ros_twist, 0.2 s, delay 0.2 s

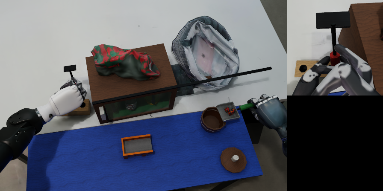R 509 -386 93, 43 67 -61, 58 32 75, 15, tips -74 91 150, -80 131 160, -83 101 130, -110 121 131, -97 103 84. L 615 218 161, 65 -13 -75, -7 -99 12, 16, tips 65 101 153, 69 141 158, 74 111 130, 101 133 132, 88 112 84. Camera 140 38 957, 46 -5 -89, -11 -99 0

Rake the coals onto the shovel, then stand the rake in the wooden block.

right_twist: {linear: {x: 0.001, y: 0.001, z: 0.000}, angular: {x: 0.02, y: -0.01, z: -0.01}}
right_gripper: {position: 0.000}
right_thumb: {thumb_x: 0.000, thumb_y: 0.000, thumb_z: 0.000}
right_index: {index_x: 0.000, index_y: 0.000, index_z: 0.000}
right_middle: {middle_x: 0.000, middle_y: 0.000, middle_z: 0.000}
right_ring: {ring_x: 0.000, ring_y: 0.000, ring_z: 0.000}
right_little: {little_x: 0.000, little_y: 0.000, little_z: 0.000}
left_twist: {linear: {x: -0.001, y: 0.009, z: -0.045}, angular: {x: 0.15, y: -0.09, z: 0.09}}
left_gripper: {position: 0.000}
left_thumb: {thumb_x: 0.000, thumb_y: 0.000, thumb_z: 0.000}
left_index: {index_x: 0.000, index_y: 0.000, index_z: 0.000}
left_middle: {middle_x: 0.000, middle_y: 0.000, middle_z: 0.000}
left_ring: {ring_x: 0.000, ring_y: 0.000, ring_z: 0.000}
left_little: {little_x: 0.000, little_y: 0.000, little_z: 0.000}
